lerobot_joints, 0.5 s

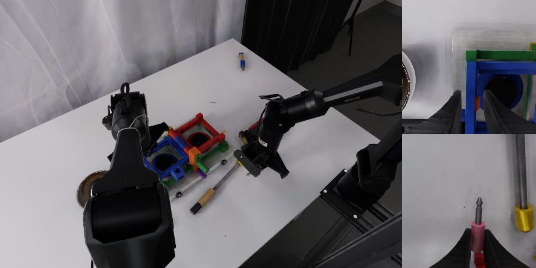R joints 30 94 -46 2 47 -51, 205 -137 44, 1 1 -100, 100 -4 1, 12. L joints -28 115 -93 2 63 -28, 401 123 108, 15 -2 -99, 4 -100 3, 23. Camera 0 227 697, 49 -37 -79, -60 -80 0
{"right_j1.pos": 30.3, "right_j2.pos": 94.1, "right_j3.pos": -46.5, "right_j4.pos": 1.6, "right_j5.pos": 46.9, "right_j6.pos": -51.1, "right_grip.pos": 12, "left_j1.pos": -27.8, "left_j2.pos": 114.7, "left_j3.pos": -92.7, "left_j4.pos": 1.6, "left_j5.pos": 62.9, "left_j6.pos": -27.7, "left_grip.pos": 23}

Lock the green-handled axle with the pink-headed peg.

{"right_j1.pos": 28.9, "right_j2.pos": 93.8, "right_j3.pos": -48.2, "right_j4.pos": 11.2, "right_j5.pos": 47.7, "right_j6.pos": -43.7, "right_grip.pos": 0, "left_j1.pos": -27.8, "left_j2.pos": 114.7, "left_j3.pos": -92.7, "left_j4.pos": 1.6, "left_j5.pos": 62.9, "left_j6.pos": -27.7, "left_grip.pos": 22}
